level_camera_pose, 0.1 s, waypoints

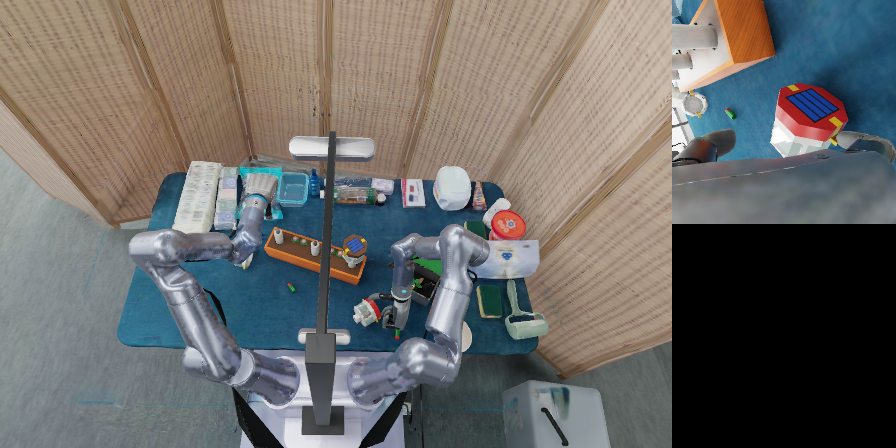R 167 1235 438, -60 68 42, 53 73 -43, 87, tips -17 78 138, -22 154 133, -28 82 85, -45 82 78, -63 85 72. L -168 1005 682, 18 98 11, 7 -12 99, 91, tips -1 71 141, 10 154 148, 16 84 79, 34 89 74, 51 88 66. Camera 1331, 2 85 52, 100 -3 0
R542809360440568542553573457087t500500500i500500500m500500500r500500500l500500500 L458751421518598511507488599091t500500500i500500500m500500500r500500500l500500500

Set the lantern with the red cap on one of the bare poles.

R541810359441568543550573453094 L458750421521597509499491600097
